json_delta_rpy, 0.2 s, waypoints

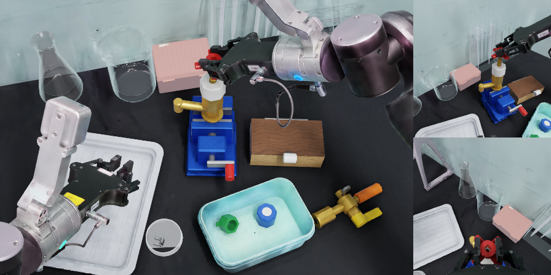R 613 -32 241, 58 60 -56, 72 -69 0, 23. L 472 125 199, 70 -49 -53, -57 -82 1, 12. Camera 98 59 852, 52 -8 -85, -15 -99 0

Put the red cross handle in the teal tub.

{"right": {"position": {"x": -0.3, "y": 0.8, "z": 0.2}, "rotation": {"roll": 0.2, "pitch": 0.0, "yaw": 0.0}, "grip": 0.14}, "left": {"position": {"x": 4.0, "y": 3.7, "z": 7.2}, "rotation": {"roll": -0.1, "pitch": -0.9, "yaw": -0.5}}}
